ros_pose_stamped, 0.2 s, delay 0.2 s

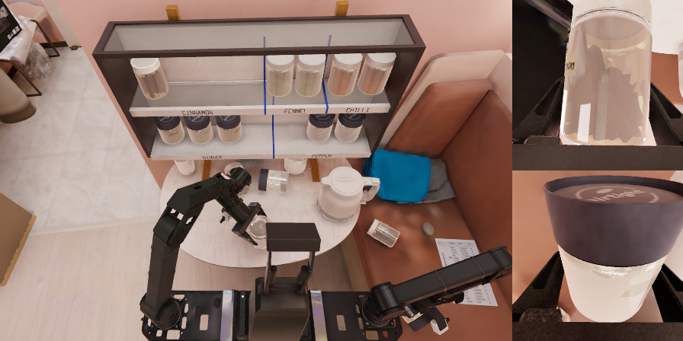R 31 -512 100, 0 0 -100, -47 88 0, 84. L 206 23 418, -37 -60 -71, 86 -52 0, 80. Camera -173 23 1320, 57 1 -82, -1 -100 -3
right_pose: {position: {x: 0.0311, y: -0.5118, z: 0.1001}, orientation: {x: 0.241, y: -0.971, z: -0.001, w: 0.001}}
right_gripper: {position: 0.0840}
left_pose: {position: {x: 0.2058, y: 0.0234, z: 0.4180}, orientation: {x: 0.804, y: 0.455, z: -0.335, w: 0.187}}
left_gripper: {position: 0.0800}

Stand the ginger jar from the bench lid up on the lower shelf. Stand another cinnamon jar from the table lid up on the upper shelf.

right_pose: {position: {x: 0.0465, y: -0.5176, z: 0.1227}, orientation: {x: 0.274, y: -0.961, z: 0.025, w: -0.001}}
right_gripper: {position: 0.0428}
left_pose: {position: {x: 0.2060, y: 0.0232, z: 0.4184}, orientation: {x: 0.804, y: 0.454, z: -0.335, w: 0.187}}
left_gripper: {position: 0.0397}
